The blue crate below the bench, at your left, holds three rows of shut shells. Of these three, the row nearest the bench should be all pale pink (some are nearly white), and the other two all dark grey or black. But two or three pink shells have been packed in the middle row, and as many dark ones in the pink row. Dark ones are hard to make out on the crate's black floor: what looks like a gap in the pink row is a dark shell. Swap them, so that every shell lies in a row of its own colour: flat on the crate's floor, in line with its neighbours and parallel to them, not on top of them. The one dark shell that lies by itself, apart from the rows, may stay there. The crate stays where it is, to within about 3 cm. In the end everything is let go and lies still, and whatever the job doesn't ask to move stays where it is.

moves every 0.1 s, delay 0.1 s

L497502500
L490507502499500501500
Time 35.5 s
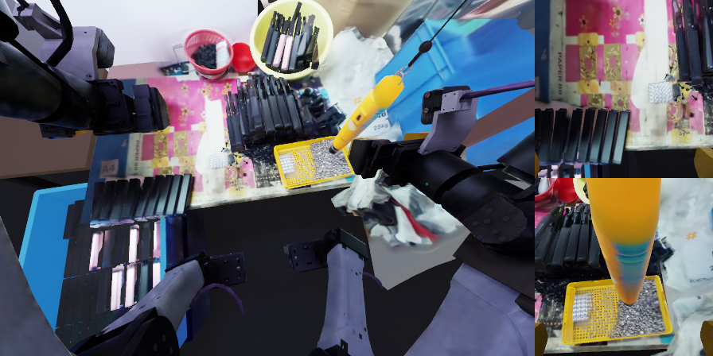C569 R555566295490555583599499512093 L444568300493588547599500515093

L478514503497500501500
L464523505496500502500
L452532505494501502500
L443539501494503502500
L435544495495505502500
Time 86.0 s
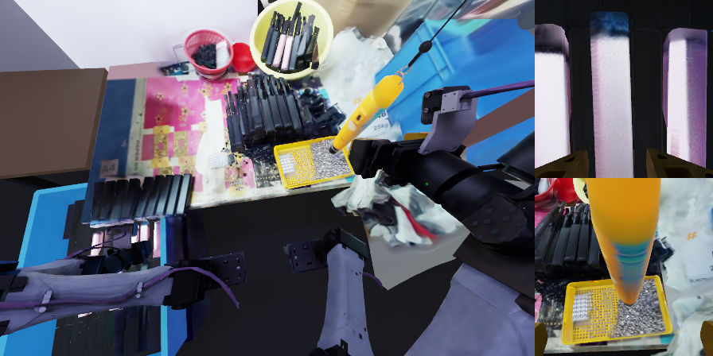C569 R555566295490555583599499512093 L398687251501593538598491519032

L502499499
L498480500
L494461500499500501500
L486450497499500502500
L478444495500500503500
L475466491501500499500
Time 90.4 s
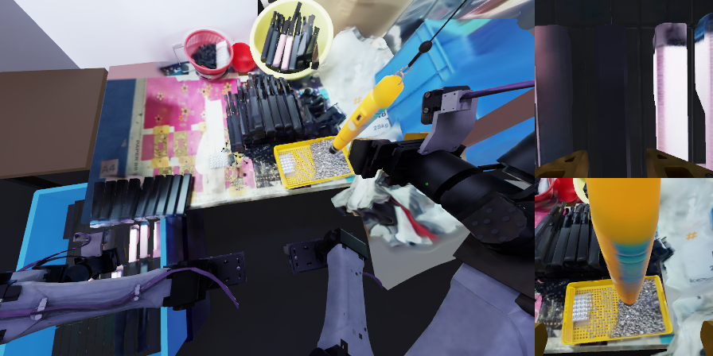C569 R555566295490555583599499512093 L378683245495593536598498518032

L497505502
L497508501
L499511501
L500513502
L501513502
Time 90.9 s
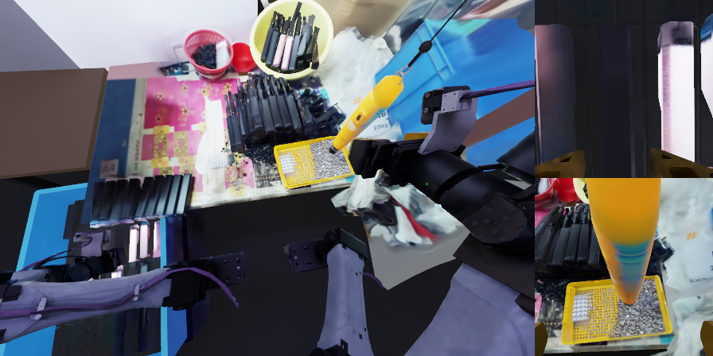C569 R555566295490555583599499512093 L378684245494593536598499518036

L500512502
L499509502
L499507501
L499505501
L499504502
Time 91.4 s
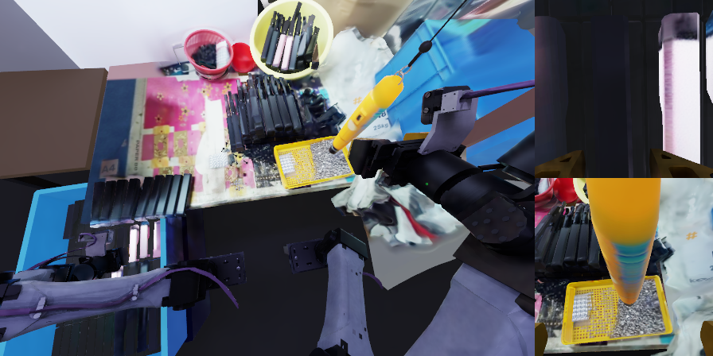C569 R555566295490555583599499512093 L378687245494593536598499518036

L500504502
L500504502
L501504501
L501504502
L501504502
L501504502
L501504502
L501504502
L501504502
L501503501
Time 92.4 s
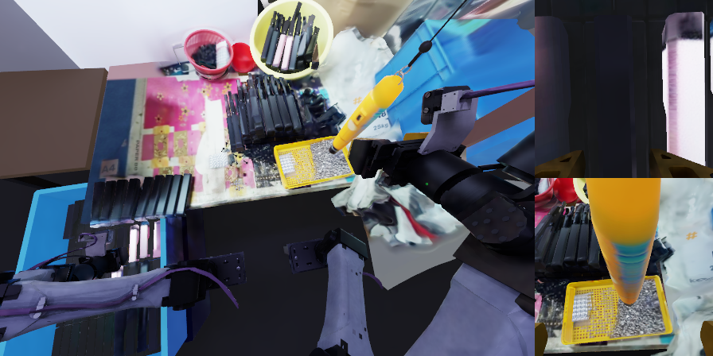C569 R555566295490555583599499512093 L378687245494593536598500518036

L501501501
hold
hold
L501500501501500500476
L501500501501500500476
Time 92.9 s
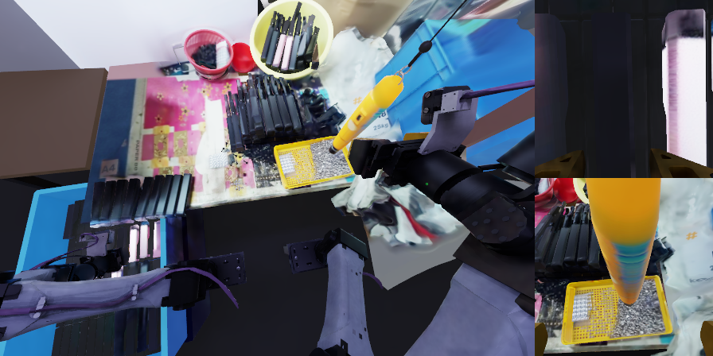C569 R555566295490555583599499512093 L378688245494593536598500518031

L501500501501500500487
L501500501501500500491
L501500501501500500491
L501500501501500500491
L500481501
L498462501
L499452501
L499445501500500499490
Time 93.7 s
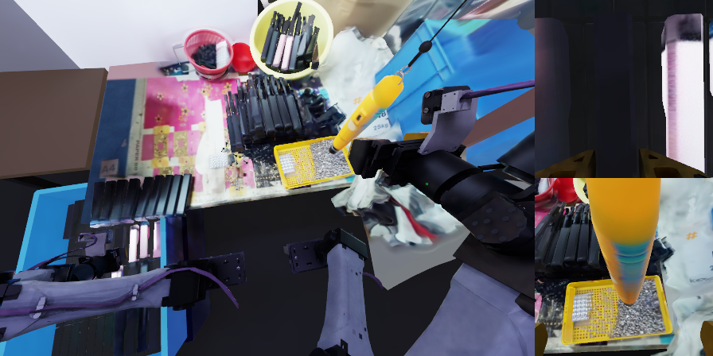C569 R555566295490555583599499512093 L377685245493593537598500518022

L517454497500500496490
L538467493501500490490
L549476491501500488490
L552481485501500489490
L549482481501500492490
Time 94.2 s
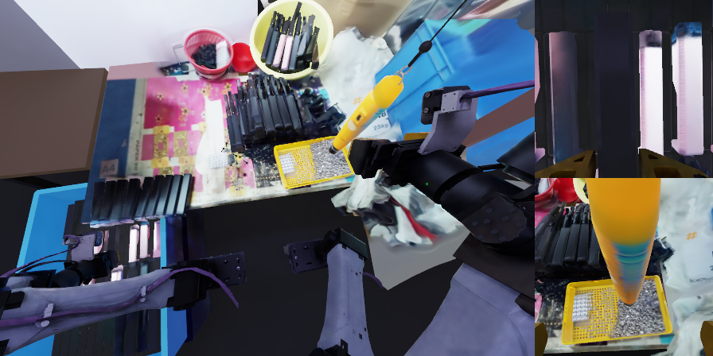C569 R555566295490555583599499512093 L382673243495593537598497519022

L539483484501501495490
L538485482501501496490
L539487482501502496490
L536489485501502496490
L538489484502502496490
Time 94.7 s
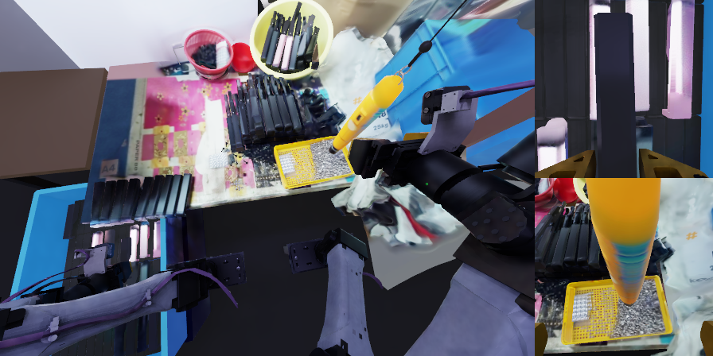C569 R555566295490555583599499512093 L396671234499593538597492521022

L540489483503503496490
L537489486503503496490
L539489485504503496490
L542490486505504496490
L539489491505504496490
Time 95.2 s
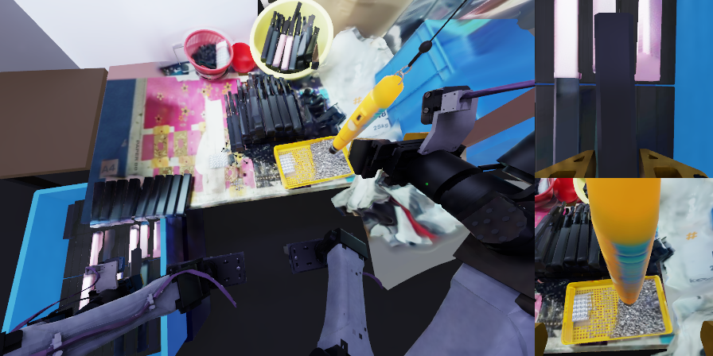C569 R555566295490555583599499512093 L406671226500592540597490522022

L541495494507503494490
L539499500508504493490
L540502503509503492490
L530505504507503493490
L520505507505503495490
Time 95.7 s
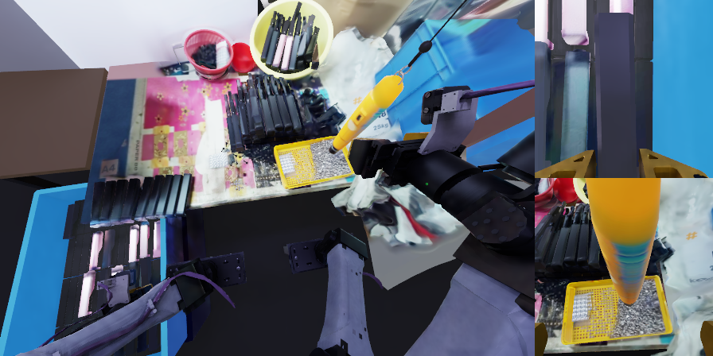C569 R555566295490555583599499512093 L415672219500590544597489522022

L510503507503503497490
L505503504501502499490
L503502503
L501502502
L501503502501501499490
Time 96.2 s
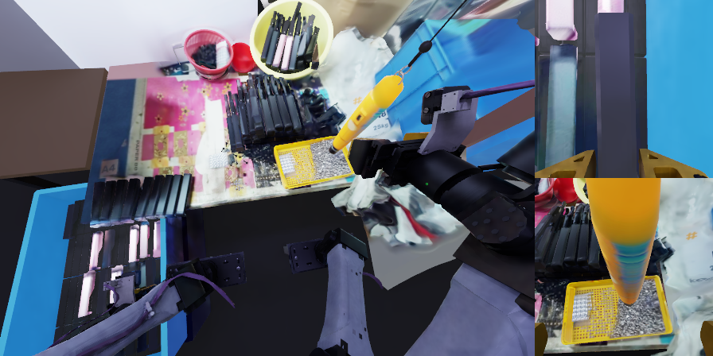C569 R555566295490555583599499512093 L416674219501589545597489520022

L499504500
L497504499500501500490
L497502500
hold
L502499502
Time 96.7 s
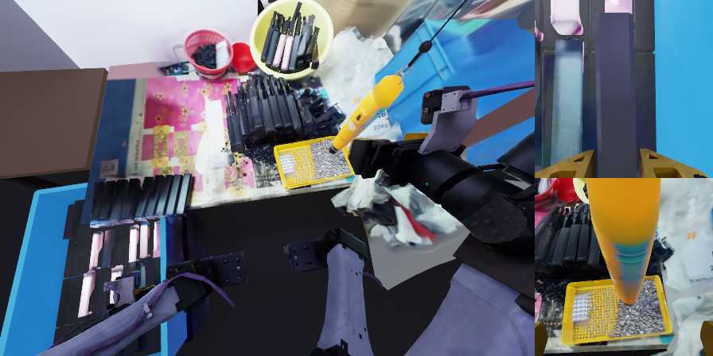C569 R555566295490555583599499512093 L415677218500590544597490520022

L503498503
L504498503
L504498503
L504498503
L504498504
L504498504
L504498504
L504498504
L504498503
L504498503
L504498503
L504498503
L504499503
L504504503501500499490
L503509503
L503514502
L501515501499500501490
L498510499
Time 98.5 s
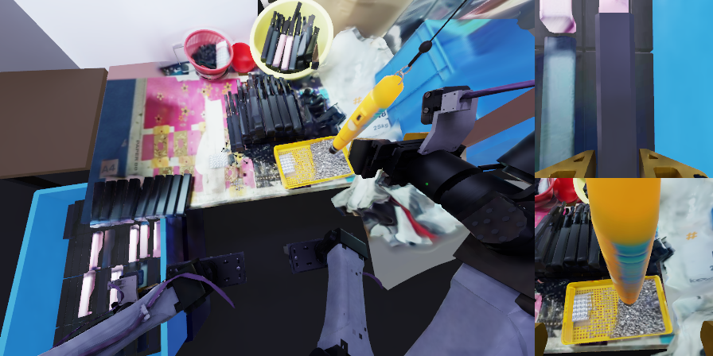C569 R555566295490555583599499512093 L416680219502589545597488520022

L496509498498500503490
L499510500
L501511501
L502510502
L501509501
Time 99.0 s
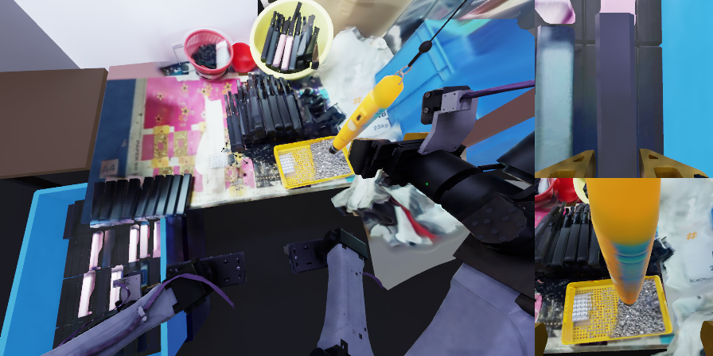C569 R555566295490555583599499512093 L416683218500590544598490520022

L501509501
L502508502
L501505501
L501503501
L500503501
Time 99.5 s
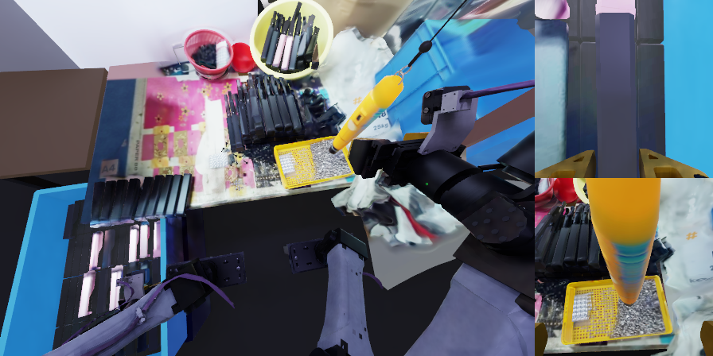C569 R555566295490555583599499512093 L416686218500590544598490520022

L501503501
L501503501
L501503501
L500503501
L501503501
L501503501
L501503501
L501503501
L500503501
L501503501
L500501500500500500514
L500500500500500501509
L500499500500500500506
L500498500
L496481497499501501500
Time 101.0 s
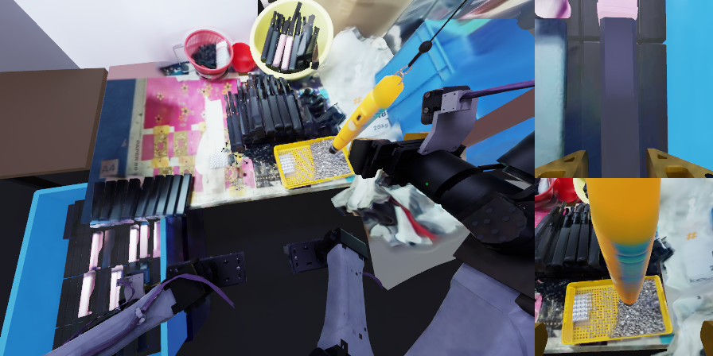C569 R555566295490555583599499512093 L416686218499590544598491520031

L492464495498501502500
L482451496498501502500
L476444500498501500500
L474463505500500495500
L472482506502499491500
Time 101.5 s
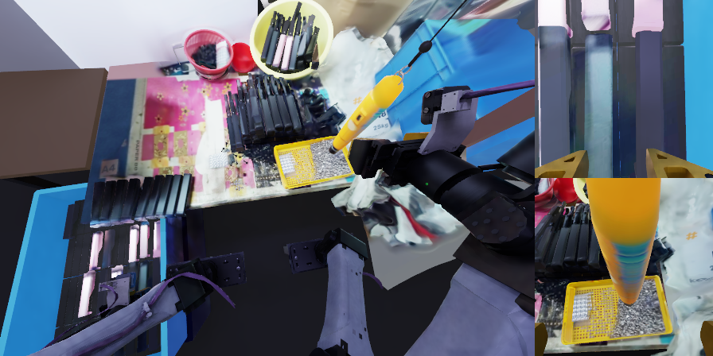C569 R555566295490555583599499512093 L407676216494592540598499518031

L470493502502497491500
L470498499502496491500
L479498500502496491500
L482499500502497493500
L486500501502497493500
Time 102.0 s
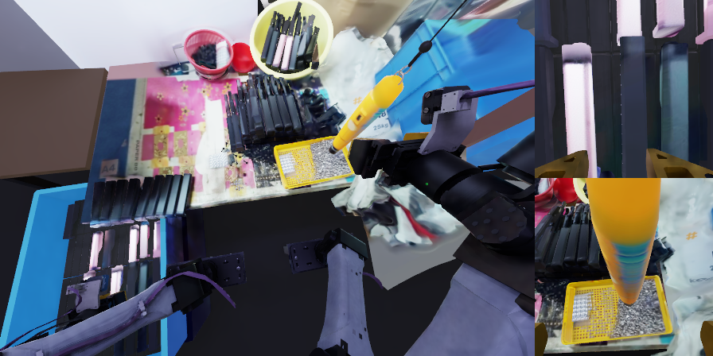C569 R555566295490555583599499512093 L390675214494592538598499518031

L489502502502498493500
L493500502502498494500
L497501501501498496500
L501501500501498497500
L501502499500498498500
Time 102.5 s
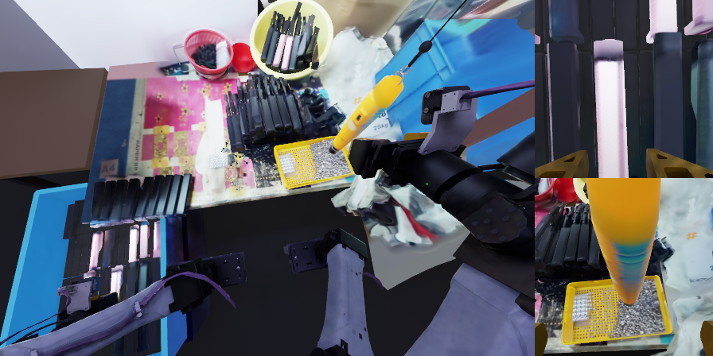C569 R555566295490555583599499512093 L385678213494592538598498518031

L498502497
L497503495
L496504494
L496505493499498501500
L495502494
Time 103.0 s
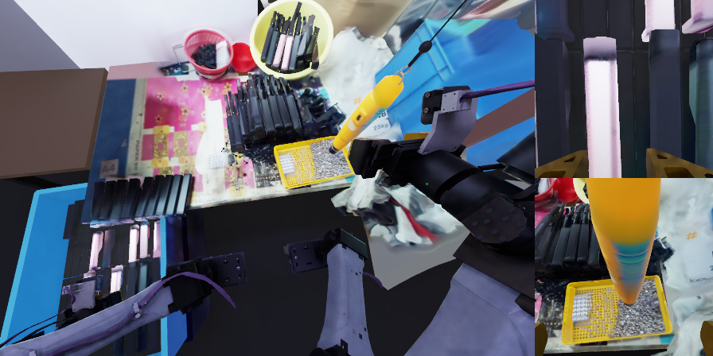C569 R555566295490555583599499512093 L386680214496592539598496518031

L495500494
L497498494
L498497495
L498497495
L499497496
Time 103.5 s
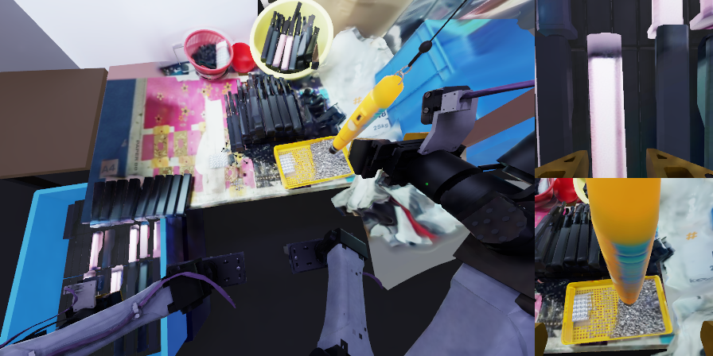C569 R555566295490555583599499512093 L385681213495592539598498518031

L499497495
L499497496
L499497496
L499497496
L499497496
L499497496
L499497496
L499497497
L499497498
L499497498
L499497499
L499497499
L499497499
L499497499
L499497499
L499497499
L500498499
L501498499
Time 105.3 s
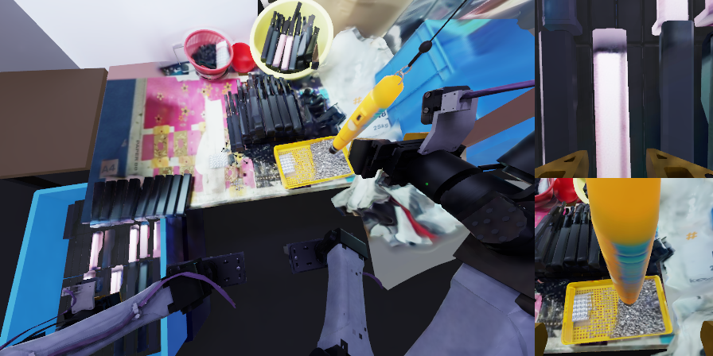C569 R555566295490555583599499512093 L384681212494592538598499519031

L501498500
L502498500
L502499500
L500501499499500500505
L497504498499500502505
L497507498
L497510498
L498512498
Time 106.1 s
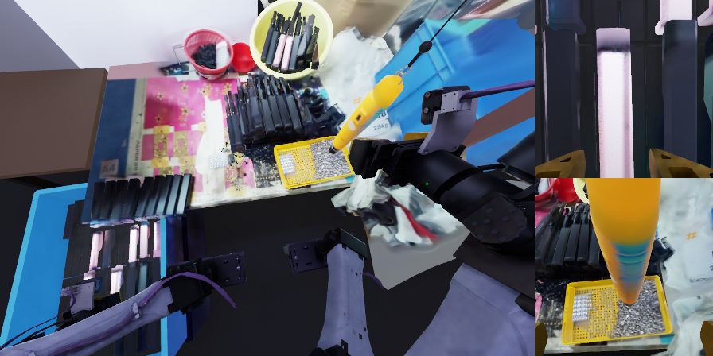C569 R555566295490555583599499512093 L384681212493592538598499519035

L499514499
L498513498
L498513498
L498510498
L497507498
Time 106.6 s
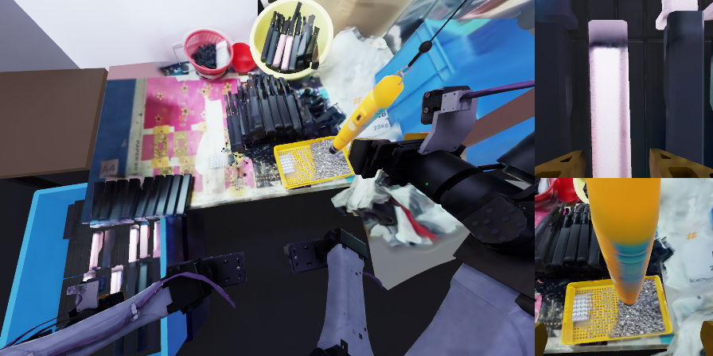C569 R555566295490555583599499512093 L384685212494592538598499519035

L497505498
L498504498
L498504499
L498504499
L498504499
L498504499
L498504499
L498504499
L499504499
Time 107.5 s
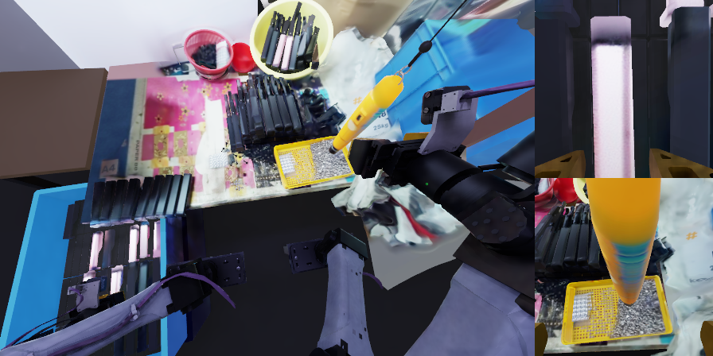C569 R555566295490555583599499512093 L384685212492592538598500519035

L500503500
L501502500
L501502500
L501502500
L501502500
L501502500
L501502500
L501502500
L501502500
L501502500
hold
L501501500499500500477
L501501500499500500477
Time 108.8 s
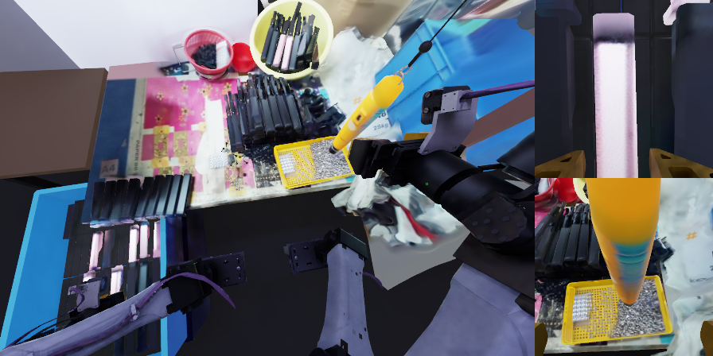C569 R555566295490555583599499512093 L383686212492592537598501519031

L502501500500500499486
L502501501500500499491
L502501501500500499491
L502501501500500499491
L501482500
L499462499
L500452499
L500443500
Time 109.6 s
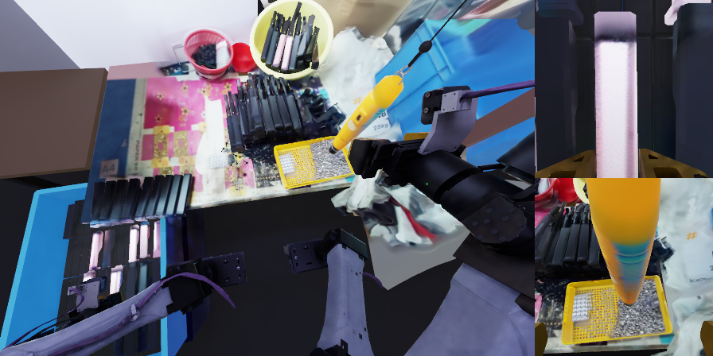C569 R555566295490555583599499512093 L383684212491592537598501519022

L505450514500500497490
L514463531502500493490
L523473545503500489490
L521479539503501490490
L509480537501500494490
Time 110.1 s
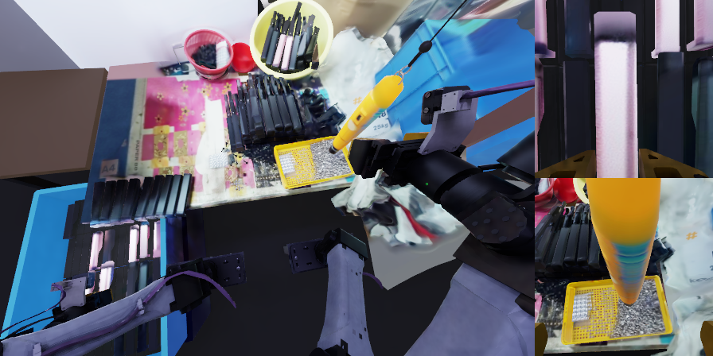C569 R555566295490555583599499512093 L383674218494592538598499519022

L496480535499499499490
L492481536
L487482541498497502490
L484484539498494503490
L479491533499492503490
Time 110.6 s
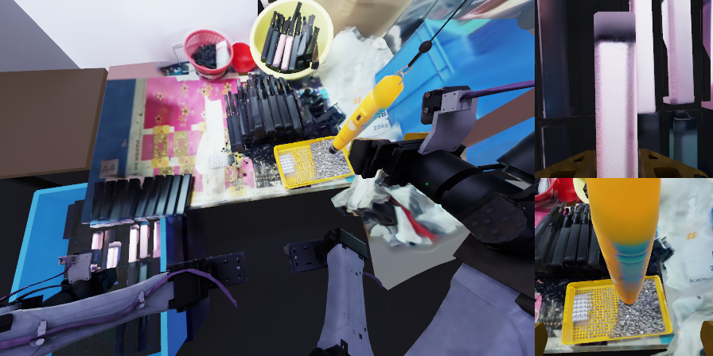C569 R555566295490555583599499512093 L384673233499592538598494518022

L475497526499492503490
L476498517499493503490
L481501512499496503490
L488504511499500502490
L494504514499504502490
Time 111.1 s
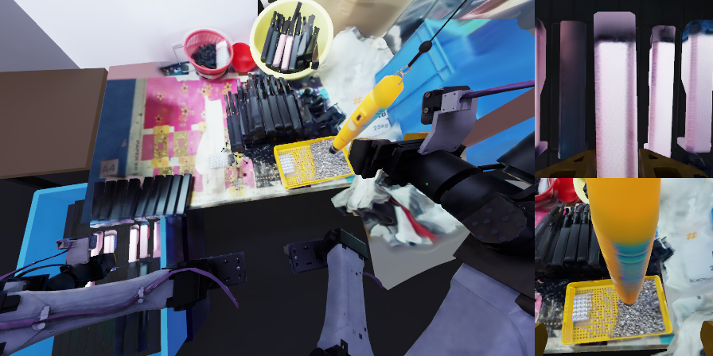C569 R555566295490555583599499512093 L379674241496593538597495524022

L494504515499505503490
L494501513499505503490
L493498511499504503490
L494496510499504503490
L494495511499504503490
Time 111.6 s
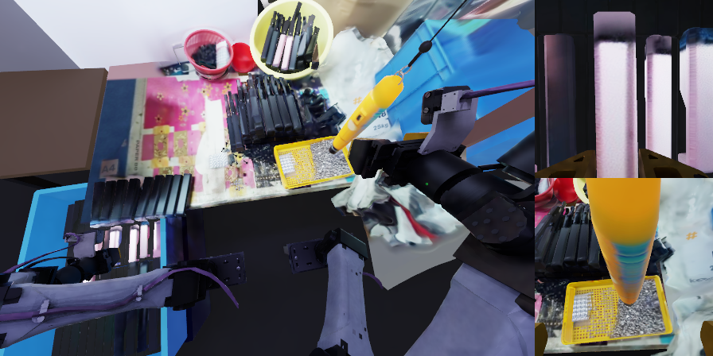C569 R555566295490555583599499512093 L379677245498593538598494520022

L494495508499503503490
L494494504499502502490
L494495499
L493495496499500502490
L494495497
L495495498
L495495498
L495495498
L495495498
L495495498
L495495498
L495495499
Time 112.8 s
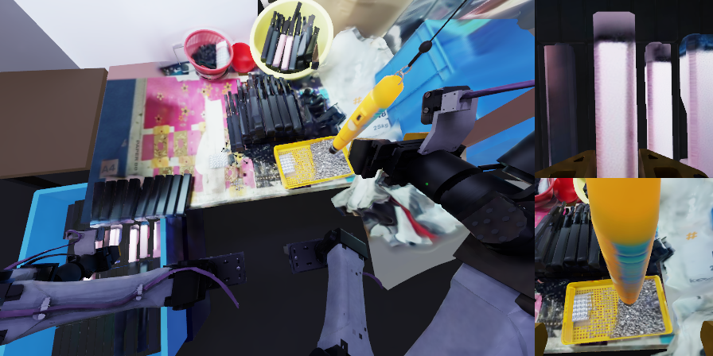C569 R555566295490555583599499512093 L378677247497593538598495518022

L497496499
L498496499
L499496500
L499496499
L500497500
L500497500
L500497500
L500496500
L500497500
L500496500
L500497500
L499502500
L499508500500500501490
L499513500
L499519500
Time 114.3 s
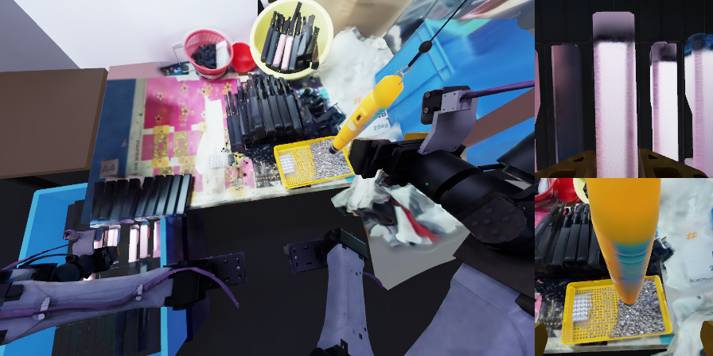C569 R555566295490555583599499512093 L377677247496593537598497519022

L500521500500500501490
L498519500
L496514500500500503490
L496510500500500503490
L497509500
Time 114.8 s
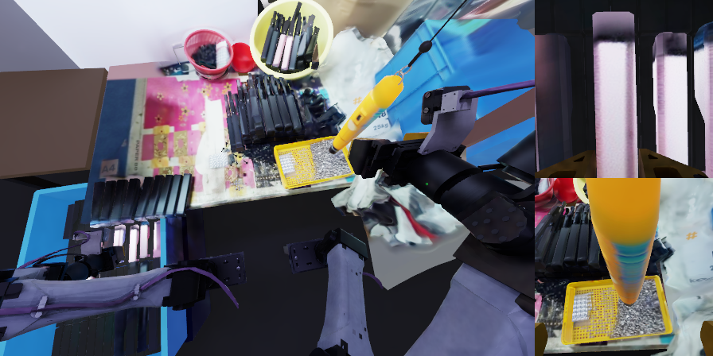C569 R555566295490555583599499512093 L378683247496593537598497518022

L500510500
L502513500
L504514500
L504511500
L503508500
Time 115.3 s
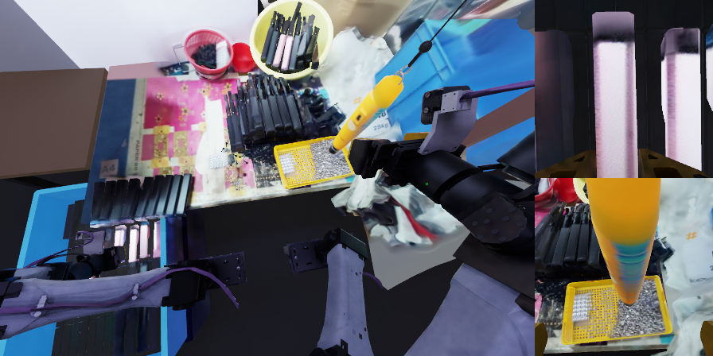C569 R555566295490555583599499512093 L377686247495593537598498519022

L502506500
L503505500
L504505500
L504505500
L504505500
L504505500
L504505500
L504505500
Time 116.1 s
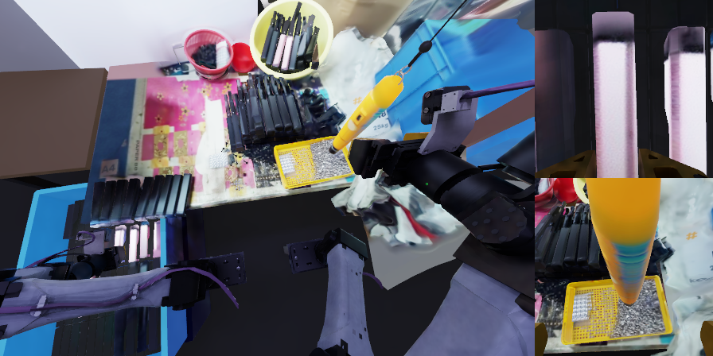C569 R555566295490555583599499512093 L377686247494593537598499519022

L504504500
L504503500
L503502500
L504502500
L504502500
L504502500
L504502500
L504501500
L504501500
L504501500
L504501500
L504501500500500499514
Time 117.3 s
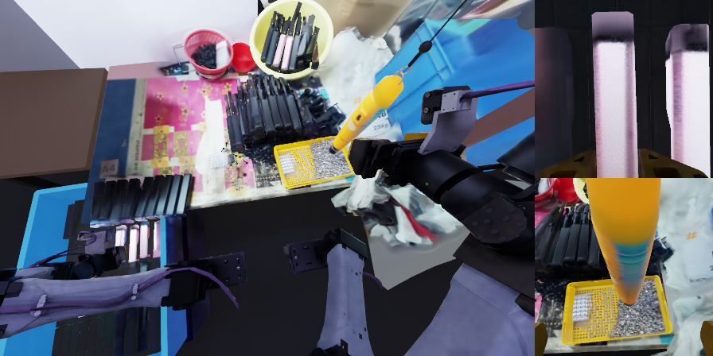C569 R555566295490555583599499512093 L377687247494593537598499519022

L504501500500500499510
L504501500500500499506
L504501500
L503501500
hold
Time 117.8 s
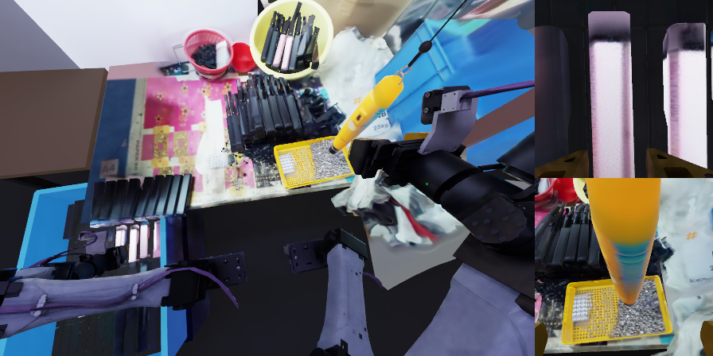C569 R555566295490555583599499512093 L378687247494593537598499519031

L497480500
L494460500
L487447498
L479437495
L476459493500500499500
L479483493500501497500
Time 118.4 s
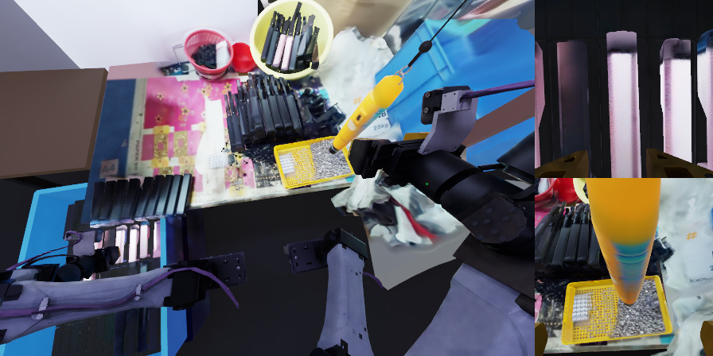C569 R555566295490555583599499512093 L374678246494593537598499519031

L489500494500501494500
L498511496500501492500
L503513498500501493500
L501508499500501496500
L495504500500501500500
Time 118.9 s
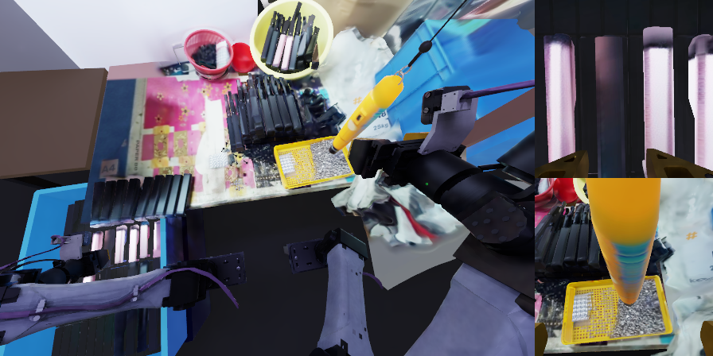C569 R555566295490555583599499512093 L369679244496593537598497519031

L492501500
L492503500
L491504500
L491505500
L490502499500501503500
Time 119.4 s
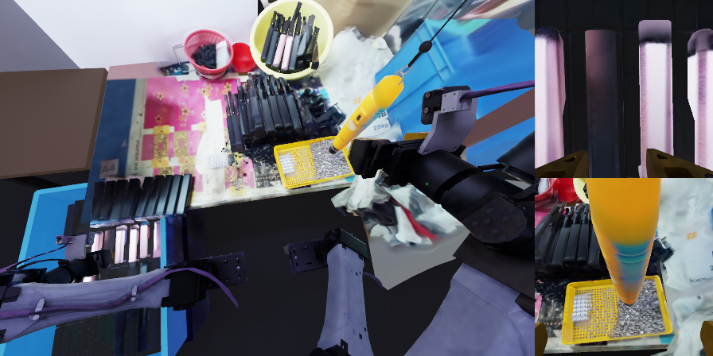C569 R555566295490555583599499512093 L370682244498593537598494519031

L489499500500501504500
L488496500500501504500
L489496500500501504500
L490496500500501503500
L490496500
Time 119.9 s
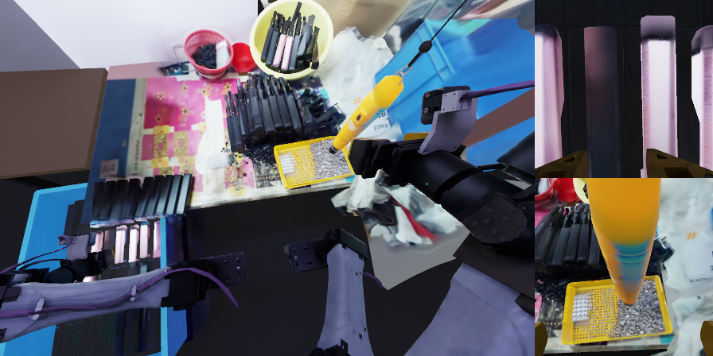C569 R555566295490555583599499512093 L370683244497593537598495519031

L491496500
L491496500
L491496500
L491496500
L491496500
L492497500
L494498500
L498499500
hold
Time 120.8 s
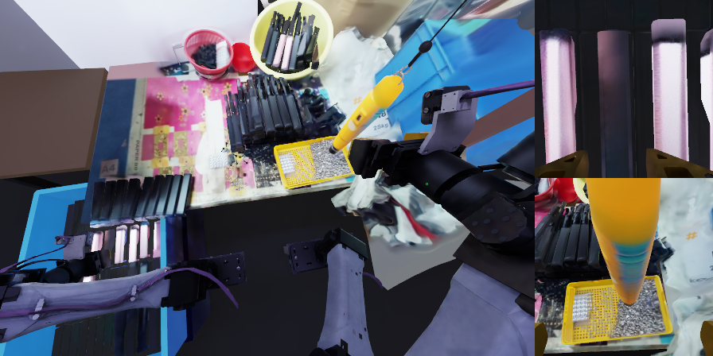C569 R555566295490555583599499512093 L367682244495593537598498518031

hold
L499502500500500501505
L498505500500500501505
L498508500
L499510500
L499510500
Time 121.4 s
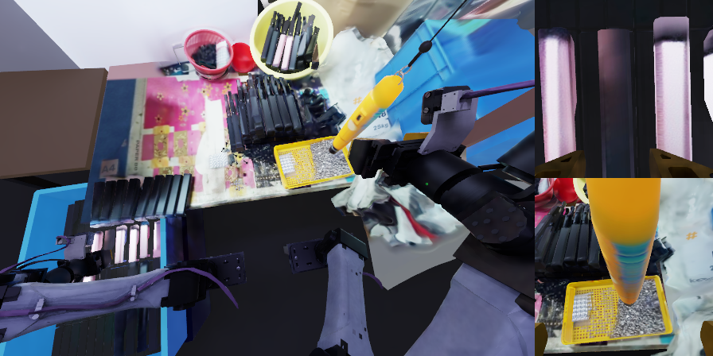C569 R555566295490555583599499512093 L367683244495593537598498518035

L498509500500499502500
L497508500
L498509500
L501508500
L503506501
